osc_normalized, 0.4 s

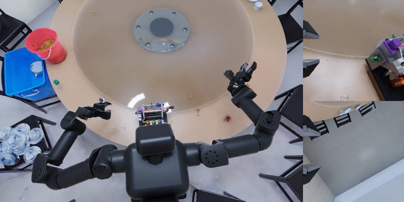R 513 -676 367, 77 -60 22, -45 -27 85, 54. L 354 290 220, 37 -44 -82, -84 22 -50, 41. Camera 10 4 1258, 33 -1 -94, -9 -100 -2

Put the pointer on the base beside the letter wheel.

[-0.110, -0.238, -0.181, 0.168, 0.074, -0.243, -0.03, 0.000, 0.000, 0.000, 0.000, 0.000, 0.000, 0.21]
